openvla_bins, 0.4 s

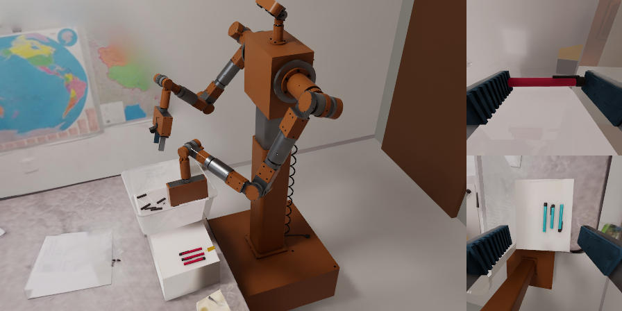R -342 -52 2064, -19 91 36, -39 -40 83, 80. L -179 240 1854, 4 87 49, 92 -22 31, 80. Base. Camera 1408, 0 -83 -56

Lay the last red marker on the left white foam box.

134 87 112 115 110 156 255 126 109 117 129 128 129 210 128 128 128
